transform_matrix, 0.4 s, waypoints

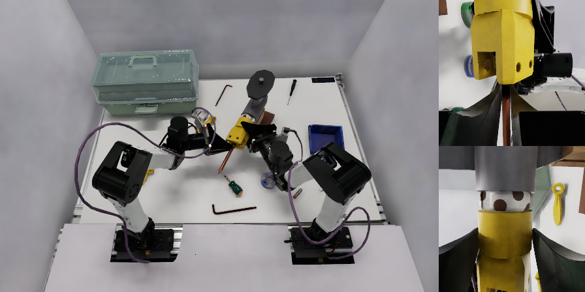R 366 -57 150, 94 35 -2, 0 -5 -100, 62. L 291 5 150, 23 -96 -17, -13 -20 97, 10. Camera -167 25 946, 50 2 -87, -1 -100 -2
right matrix: 0.351 -0.001 0.937 0.366 -0.935 -0.054 0.350 -0.057 0.050 -0.999 -0.020 0.150; gripper: 0.062
left matrix: 0.966 -0.125 0.227 0.291 0.199 -0.199 -0.960 0.005 0.165 0.972 -0.167 0.150; gripper: 0.010

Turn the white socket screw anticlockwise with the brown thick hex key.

right matrix: 0.371 0.003 0.928 0.367 -0.928 -0.028 0.371 -0.056 0.027 -1.000 -0.008 0.149; gripper: 0.081
left matrix: 0.968 -0.108 0.225 0.291 0.202 -0.194 -0.960 0.005 0.147 0.975 -0.166 0.151; gripper: 0.000
